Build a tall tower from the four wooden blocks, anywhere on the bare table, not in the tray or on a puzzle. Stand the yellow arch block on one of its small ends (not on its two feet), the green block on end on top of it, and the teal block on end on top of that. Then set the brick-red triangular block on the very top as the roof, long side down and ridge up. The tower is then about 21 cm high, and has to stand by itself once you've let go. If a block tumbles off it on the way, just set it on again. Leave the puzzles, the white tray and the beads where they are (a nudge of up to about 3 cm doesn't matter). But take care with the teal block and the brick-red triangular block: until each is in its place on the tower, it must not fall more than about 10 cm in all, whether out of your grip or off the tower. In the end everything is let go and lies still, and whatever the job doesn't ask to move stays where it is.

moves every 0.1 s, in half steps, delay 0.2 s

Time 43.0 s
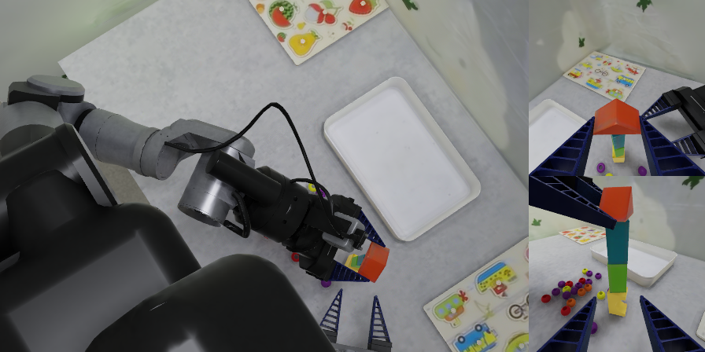C580 R540757247520518596598500480056e537692133 L544736256582540460455502410056e424712305

L497508500
L496508502
L500500500500500500490
hold
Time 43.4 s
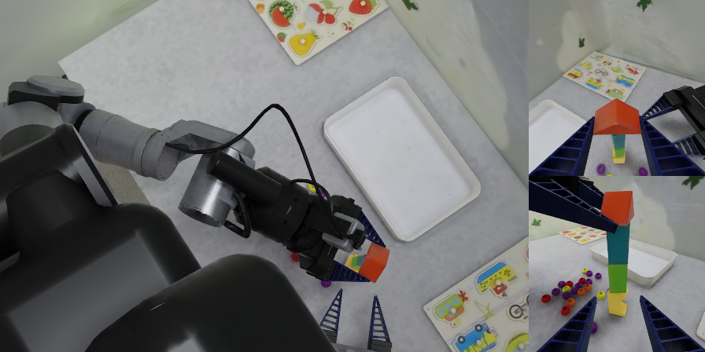C580 R540757247520518596598500480056e537692133 L545736256583540460455502410056e424712305

hold
hold
L500500500500500500528
L500500500500500500528
L500500500500500500519
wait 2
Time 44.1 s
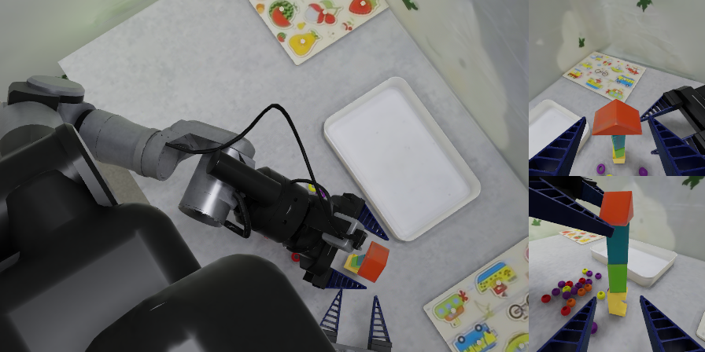C580 R540757247520518596598500480056e537692133 L545736256583540460455502410083e424712305

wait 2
L487494508
L473488512
L463474520
L456464522
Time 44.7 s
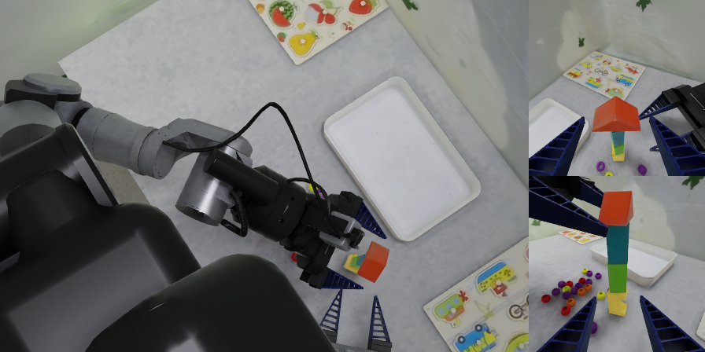C580 R540757247520518596598500480056e537692133 L542736257582540460455502411083e421710307

L466468519
L476474512
L488484506
L498494503
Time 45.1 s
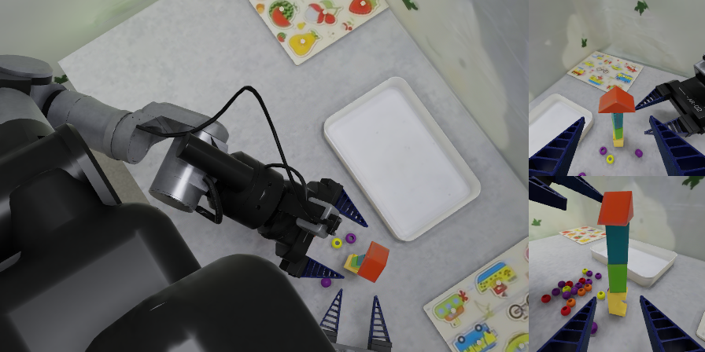C580 R540757247520518596598500480056e537692133 L535730261582540460455502410083e415705310

hold
hold
hold
hold
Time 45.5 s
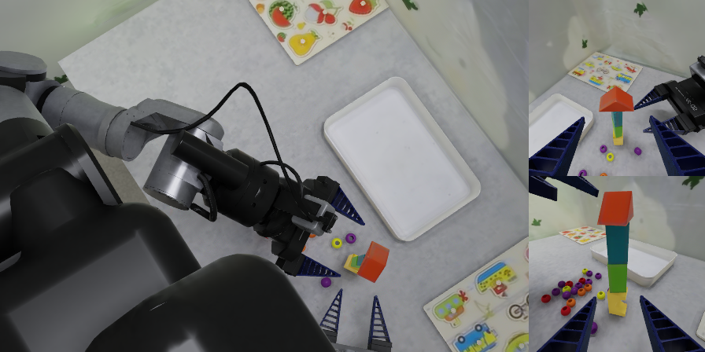C580 R540757247520518596598500480056e537692133 L534729261582540460455502411083e414704311

hold
hold
hold
hold
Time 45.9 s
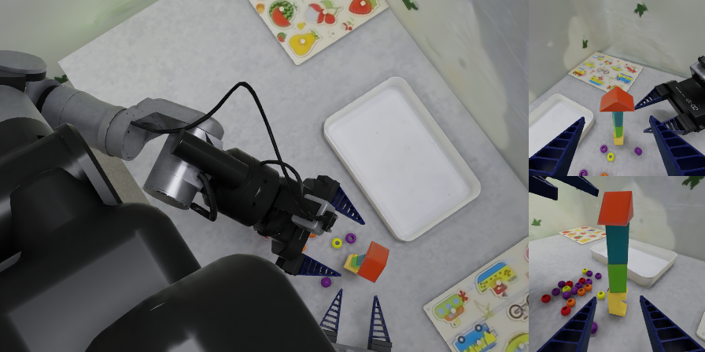C580 R540757247520518596598500480056e537692133 L534729261583540460455502410083e414703311

hold
hold
hold
hold
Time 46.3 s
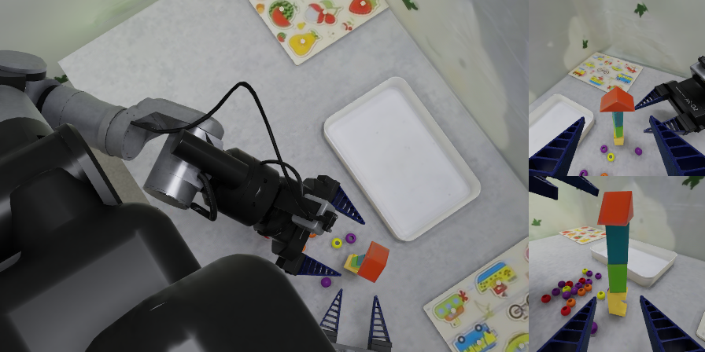C580 R540757247520518596598500480056e537692133 L534729261583540460455502410083e414703311

done
